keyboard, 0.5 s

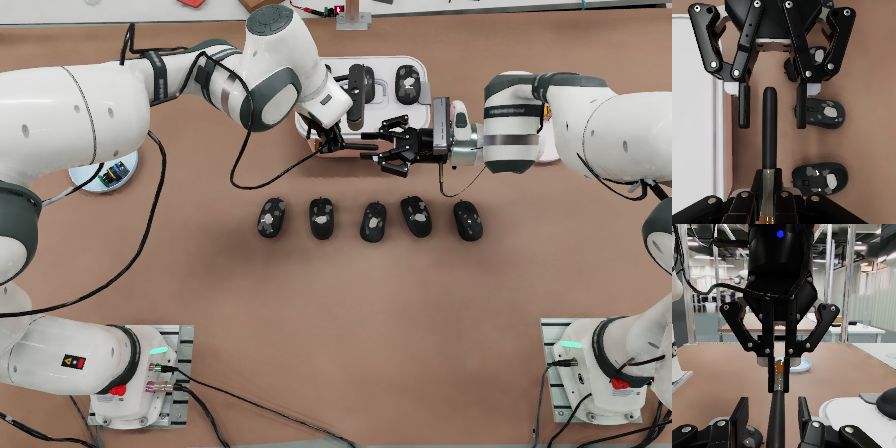R 38 818 457, -99 8 6, 6 0 100, 45. L -19 816 464, 26 97 -2, -5 0 -100, 12. Camera 1053, -3 95 32, 100 3 0

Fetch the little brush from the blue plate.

R> a5 f1 L> x12
